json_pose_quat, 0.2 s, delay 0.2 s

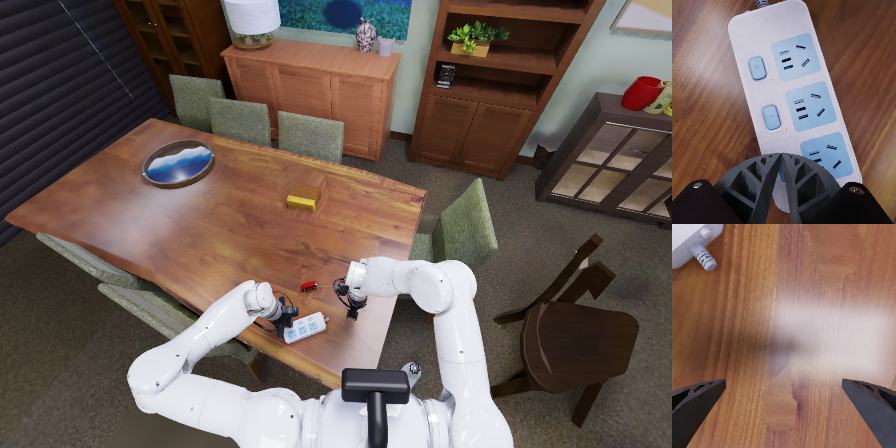R 413 19 69, 8 7 -99, 96 -28 6, 83. L 346 264 52, 5 -27 -96, -100 -8 -2, 0. Camera -49 55 1182, 62 3 -79, 2 -100 -3
{"right": {"position": [0.413, 0.019, 0.069], "rotation": [0.005, -0.798, -0.600, -0.053], "gripper": 0.083}, "left": {"position": [0.346, 0.264, 0.052], "rotation": [0.086, 0.727, -0.673, 0.111], "gripper": 0.000}}

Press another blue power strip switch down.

{"left": {"position": [0.355, 0.240, 0.052], "rotation": [0.085, 0.725, -0.675, 0.111]}}
